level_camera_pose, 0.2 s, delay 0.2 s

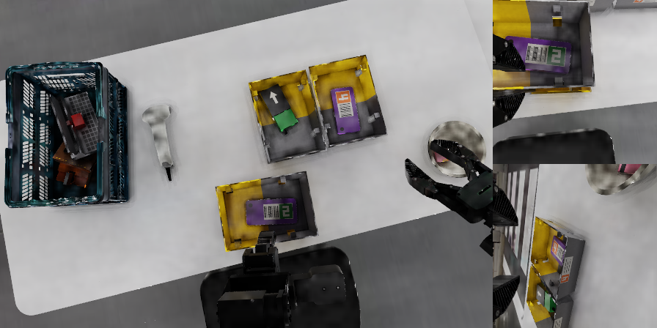R 351 683 99, -46 60 66, -82 1 -58, 58. L 45 717 -86, 16 96 23, 13 21 -97, 23. Camera 853, -1 99 12, 100 1 0
R588671275454560566418501442058 L511679228516596523513521403023

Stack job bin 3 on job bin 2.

R588671275455560566418501443058 L510675240509595529485530406023
